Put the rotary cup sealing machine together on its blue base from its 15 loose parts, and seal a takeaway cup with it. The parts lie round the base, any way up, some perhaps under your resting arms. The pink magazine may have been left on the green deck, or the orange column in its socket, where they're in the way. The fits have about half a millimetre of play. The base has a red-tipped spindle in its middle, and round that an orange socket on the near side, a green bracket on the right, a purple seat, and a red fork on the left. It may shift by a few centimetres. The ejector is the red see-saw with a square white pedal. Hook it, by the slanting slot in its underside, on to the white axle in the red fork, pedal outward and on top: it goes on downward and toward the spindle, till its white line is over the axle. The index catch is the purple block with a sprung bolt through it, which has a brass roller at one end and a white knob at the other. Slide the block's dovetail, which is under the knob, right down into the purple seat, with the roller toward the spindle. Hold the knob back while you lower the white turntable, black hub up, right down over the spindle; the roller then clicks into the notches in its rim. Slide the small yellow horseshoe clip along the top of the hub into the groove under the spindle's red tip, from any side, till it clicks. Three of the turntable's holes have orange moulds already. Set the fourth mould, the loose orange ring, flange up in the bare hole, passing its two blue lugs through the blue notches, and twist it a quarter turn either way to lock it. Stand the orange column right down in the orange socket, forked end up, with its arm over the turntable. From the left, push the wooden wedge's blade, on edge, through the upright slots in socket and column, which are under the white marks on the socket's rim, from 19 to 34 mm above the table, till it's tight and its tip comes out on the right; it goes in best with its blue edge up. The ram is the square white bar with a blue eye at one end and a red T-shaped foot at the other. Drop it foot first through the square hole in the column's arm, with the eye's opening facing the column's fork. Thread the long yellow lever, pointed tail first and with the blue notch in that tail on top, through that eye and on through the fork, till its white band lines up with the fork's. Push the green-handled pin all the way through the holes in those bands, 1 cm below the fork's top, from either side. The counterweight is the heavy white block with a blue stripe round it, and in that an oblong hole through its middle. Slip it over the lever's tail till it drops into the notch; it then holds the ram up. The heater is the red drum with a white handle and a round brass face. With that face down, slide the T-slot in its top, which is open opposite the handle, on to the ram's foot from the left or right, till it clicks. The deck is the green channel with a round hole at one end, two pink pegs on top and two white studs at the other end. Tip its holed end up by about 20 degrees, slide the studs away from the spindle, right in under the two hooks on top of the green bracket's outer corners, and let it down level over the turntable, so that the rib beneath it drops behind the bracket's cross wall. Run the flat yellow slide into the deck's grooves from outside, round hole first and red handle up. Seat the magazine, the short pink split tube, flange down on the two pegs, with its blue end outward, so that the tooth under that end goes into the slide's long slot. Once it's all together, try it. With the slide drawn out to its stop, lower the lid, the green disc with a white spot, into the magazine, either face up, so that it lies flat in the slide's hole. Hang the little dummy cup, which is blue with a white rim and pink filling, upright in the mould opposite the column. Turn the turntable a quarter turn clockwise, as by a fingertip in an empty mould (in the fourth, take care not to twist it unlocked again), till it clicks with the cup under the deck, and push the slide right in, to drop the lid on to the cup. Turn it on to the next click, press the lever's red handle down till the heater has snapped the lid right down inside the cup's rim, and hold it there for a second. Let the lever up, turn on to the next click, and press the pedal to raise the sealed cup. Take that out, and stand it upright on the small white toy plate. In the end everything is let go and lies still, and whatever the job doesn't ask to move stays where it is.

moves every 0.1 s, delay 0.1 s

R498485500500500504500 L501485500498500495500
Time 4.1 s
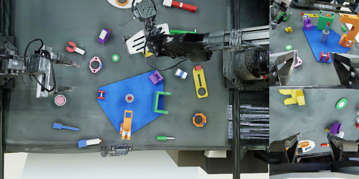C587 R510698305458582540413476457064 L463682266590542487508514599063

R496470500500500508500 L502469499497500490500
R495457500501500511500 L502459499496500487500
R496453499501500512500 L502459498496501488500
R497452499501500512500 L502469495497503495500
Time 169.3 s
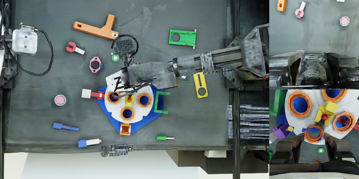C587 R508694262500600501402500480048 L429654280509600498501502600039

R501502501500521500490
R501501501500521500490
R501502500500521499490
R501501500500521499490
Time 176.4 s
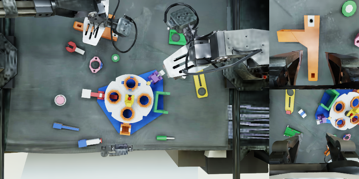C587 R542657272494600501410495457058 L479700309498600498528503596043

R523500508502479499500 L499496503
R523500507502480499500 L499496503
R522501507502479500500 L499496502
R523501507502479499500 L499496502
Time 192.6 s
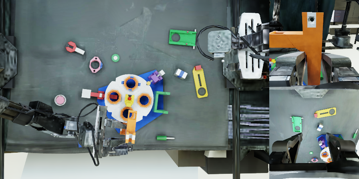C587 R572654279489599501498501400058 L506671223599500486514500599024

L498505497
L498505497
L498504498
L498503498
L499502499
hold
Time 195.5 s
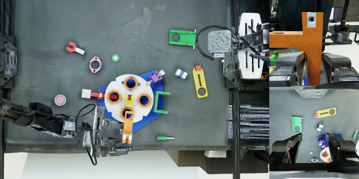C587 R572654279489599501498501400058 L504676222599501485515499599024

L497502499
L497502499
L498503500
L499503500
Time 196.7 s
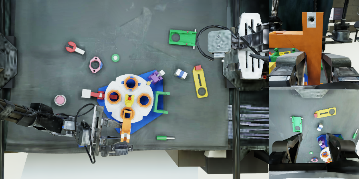C587 R572654279489599501498501400058 L503679222599499485515497599024

L501511498
L501511499
L500511499499500503490
L500511499499500503490
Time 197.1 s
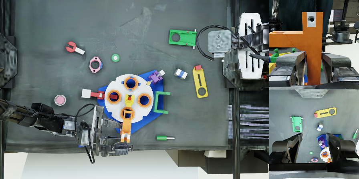C587 R572654279489599501498501400058 L503679222599498486514497599024

L500510499498500503490
L501510499499500503490
L501510499499500503490
L501510499499500503490
L500511499499501503490
L500511499499500503490
L500511499499500503490
L500511499499500503490
L500510499499500503490
L500510499499500503490
L500513499499500503490
L500516499499500503490
L500517498499501503490
L500516499499500504490
L500517500499500504490
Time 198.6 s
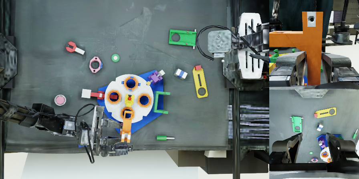C587 R572654279489599501498501400058 L503680222599497485515498599024

L500512501499500503490
L500504501
hold
hold
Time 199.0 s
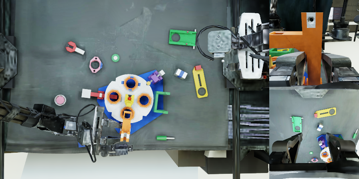C587 R572654279489599501498501400058 L503684221599500485515499599024

L500502501
L500502501
L500502501
hold
L501505500
L501509501
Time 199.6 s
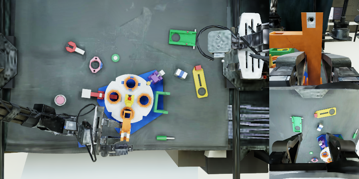C587 R572654279489599501498501400058 L503684222599501485515499599024

L501509500
L501506500
L501508500
L501511500
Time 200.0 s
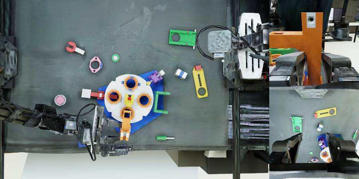C587 R572654279489599501498501400058 L503685222599499485515499599024

L501514499
L501514500
L501510500
L501506500
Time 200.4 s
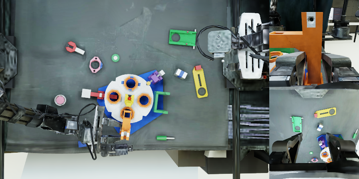C587 R572654279489599501498501400058 L503688222599499485515499599024

L501505500
L501503500
L501503500
L501502500
L501503499
L501503500
L501502500
L501502500
L501503500
L501503500
L501502500
L501502500501500501514
L501503500500500501514
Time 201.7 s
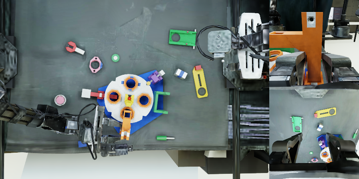C587 R572654279489599501498501400058 L503689222599500485515499599024

L501502500500500501512
L502498501
L502497502
L502497502
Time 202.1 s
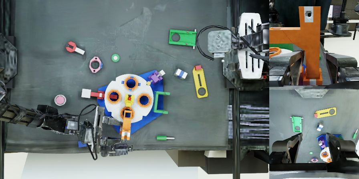C587 R572654279489599501498501400058 L503690221599502484516499599036

L502496502
L502496502
L502496502
L502496502
L502496502
L502496502
L502497502
L502496502
L502496502
L501498502
L502497501
L502497502
L501498501
L501498502
L501498501
L502498502
L501497501
L501497501
L502498502
L501498501
L486497503
L472497506
L473497503
L467497499501500502500
L461498500502499504500
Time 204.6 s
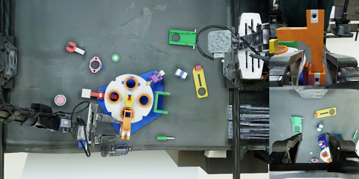C587 R572654279489599501498501400058 L497690224599501487513499599037

L455501499503499509500
L453504500506498514500
L453509501506498518500
L453512502506498520500
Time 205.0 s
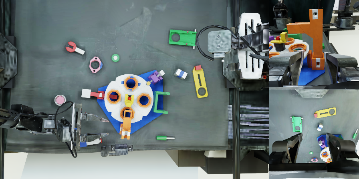C587 R572654279489599501498501400058 L484690226599513492509496600037

L464511501504499515500
L464512501503501515500
L460514502503502517500
L463512500503502515500
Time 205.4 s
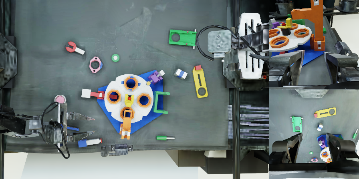C587 R572654279489599501498501400058 L473692227595531496506494600037

L461513498502503515500
L457515499502504516500
L459514498502505515500
L458515497501506516500
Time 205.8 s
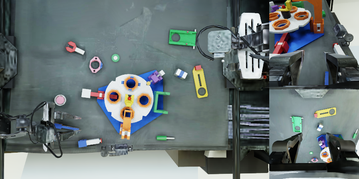C587 R572654279489599501498501400058 L459696227587549495509494599037

L458514498500507516500
L460513498500507514500
L471510498501505510500
L475510499501505508500
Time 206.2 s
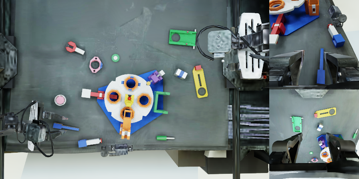C587 R572654279489599501498501400058 L449698227579561491514497599037

L476509499501505508500
L476509498501506507500
L479508498501505506500
L482508499501505505500
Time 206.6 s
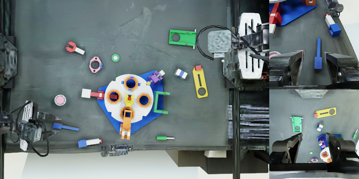C587 R572654279489599501498501400058 L443700227574567488517500599037

L484508500501505505500
L484507499501505505500
L485507500502504504500
L485507499502504504500
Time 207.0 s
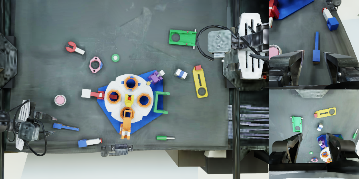C587 R572654279489599501498501400058 L440701226570570485519502598037

L487507499502504503500
L490506500502504502500
L492505501502504502500
L493505500502504501500
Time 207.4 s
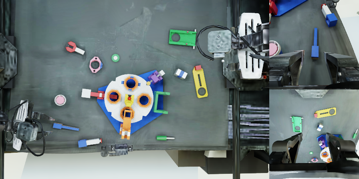C587 R572654279489599501498501400058 L438701226568571485519503598037

L494505501502503501500
L494506501503503501500
L494505501502503501500
L494505501502503501500
L494505501502503501500
L495505500502503501500
L494505500502503501500
L494505501503503501500
L495505500502503501500
L495505500502503500500
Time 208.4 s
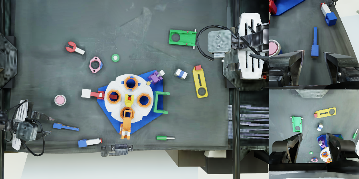C587 R572654279489599501498501400058 L437701226568572484520503598037

L495504500502503500500
L495505500502502501500
L495505501502502501500
L495505501502502501500
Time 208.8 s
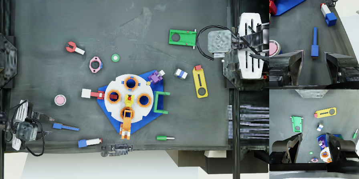C587 R572654279489599501498501400058 L438701226568572484520503598037

L495505500502503501500
L495505500502503500500
L495505500502503500500
L494505500503503501500
L494506501503502501500
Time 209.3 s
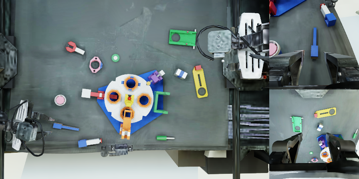C587 R572654279489599501498501400058 L438701226568571484520503598037

L495505501502503501500
L495505500502503501500
L495505500502503501500
L495505500502502501500
